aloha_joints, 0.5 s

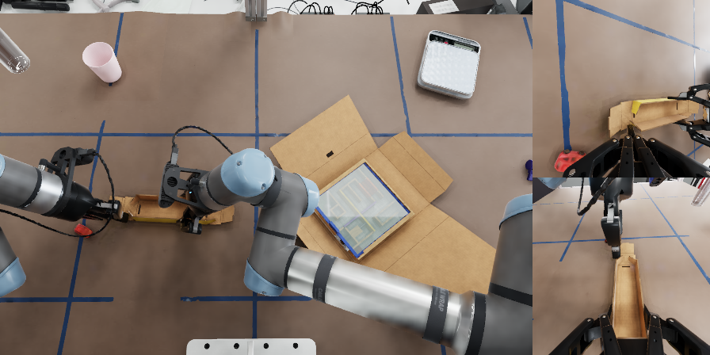R joints 22 -34 56 -35 110 -2, 396 163 19, 2 54 -84, 100 -5 -1, 56. L joints -36 -99 -91 -147 -123 -73, 377 295 28, -2 -43 -90, -5 -90 43, 1. Camera 189 -20 792, 35 -1 -94, -1 -100 1
[-0.621, -1.727, -1.584, -2.566, -2.155, -1.280, 0.01, 0.389, -0.599, 0.976, -0.612, 1.916, -0.034, 0.64]

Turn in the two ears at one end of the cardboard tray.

[-0.673, -1.713, -1.637, -2.511, -2.200, -1.253, 0.39, 0.389, -0.599, 0.976, -0.612, 1.916, -0.034, 0.63]
